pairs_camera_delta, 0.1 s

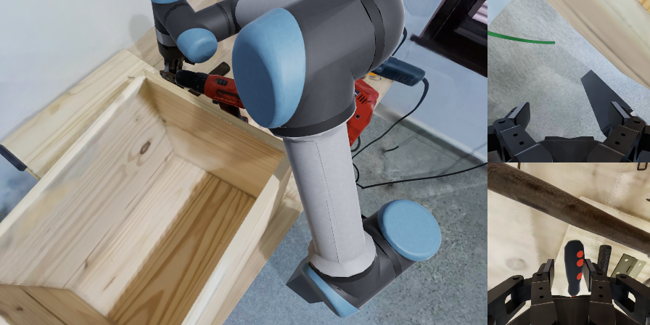R -204 -259 932, -13 40 91, -30 85 -42, 34. L -320 340 374, 0 45 89, 98 -16 8, 85. Camera 799, 1 -44 -90

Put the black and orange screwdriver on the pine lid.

R: position x=+27 y=-54 z=-35 rotation rx=+0.3 ry=-0.3 rz=+0.2 grip=+1 | L: position x=+0 y=+0 z=+0
